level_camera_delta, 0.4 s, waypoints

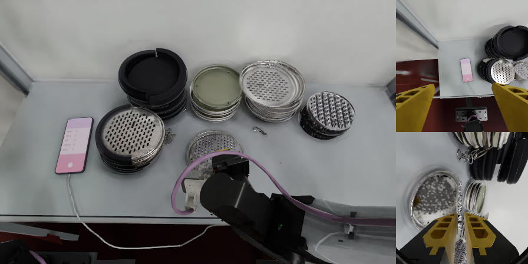R 53 467 194, -22 50 84, -14 -86 48, 11. L -349 218 241, 1 88 47, 100 1 -4, 94. Camera 541, 1 87 49, 100 -1 0

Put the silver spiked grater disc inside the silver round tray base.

R502507494490500498532 L500500500
